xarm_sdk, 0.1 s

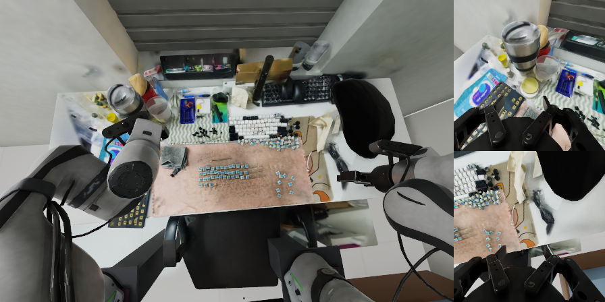R 308 -514 159, 0 0 -100, -24 -97 0, 88. L 519 185 123, 51 26 -82, 44 -90 -1, 88. Camera 320 -65 714, 21 -5 -98, -7 -100 4
right.set_servo_cartesian([308.5, -513.8, 159.3, 179.9, 0.0, -13.8])
right.set_gripper_position(850)
left.set_servo_cartesian([519.1, 184.6, 122.9, -179.0, -35.0, 25.5])
left.set_gripper_position(850)

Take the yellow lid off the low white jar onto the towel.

right.set_servo_cartesian([308.8, -513.6, 159.4, 179.9, 0.1, -13.7])
left.set_servo_cartesian([535.9, 182.6, 107.4, -180.1, -36.0, 26.8])
